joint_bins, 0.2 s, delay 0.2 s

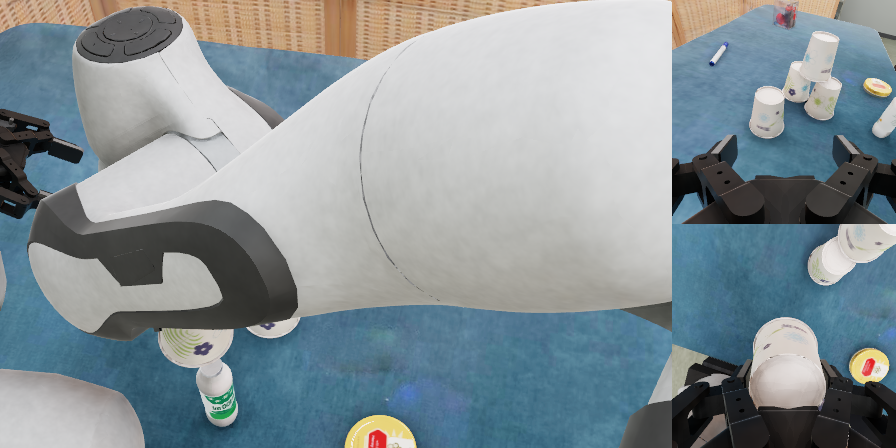R joints 11 -9 51 -139 12 133 -12, 213 172 217, -2 1 -100, 36 -93 -2, 55. L joints 6 21 38 -131 -56 92 105, 392 386 150, 18 -85 -50, -95 -28 14, 85. Camera -166 -49 892, 60 13 -79, 21 -98 0

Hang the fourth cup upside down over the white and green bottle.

128 132 129 127 124 133 131 165 128 128 128 128 128 128 128 255
